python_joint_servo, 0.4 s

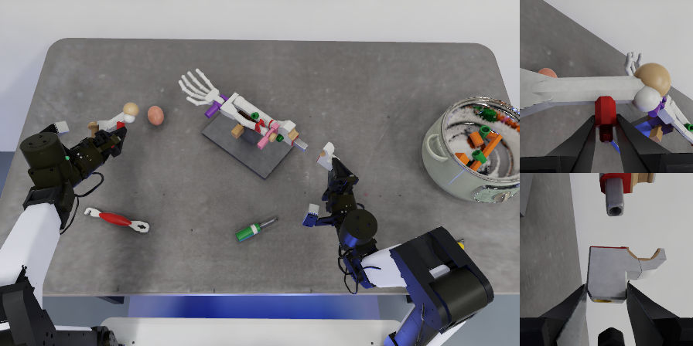R joints 25 102 22 80 17 -85, 398 -179 134, 99 13 -5, 6 -8 99, 30. L joints 12 85 52 7 35 -30, 437 293 198, 83 -40 -39, -5 -75 66, 16. Camera -1 4 928, 43 -2 -90, 0 -100 2
right.servo_j([0.433, 1.773, 0.381, 1.393, 0.298, -1.481])
right.gripper.move(0.030)
left.servo_j([0.203, 1.475, 0.900, 0.130, 0.604, -0.519])
left.gripper.move(0.016)

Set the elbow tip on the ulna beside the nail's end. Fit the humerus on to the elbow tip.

right.servo_j([0.459, 1.762, 0.332, 1.491, 0.325, -1.588])
right.gripper.move(0.000)
left.servo_j([0.015, 1.538, 1.083, 0.142, 0.718, -0.805])
left.gripper.move(0.000)
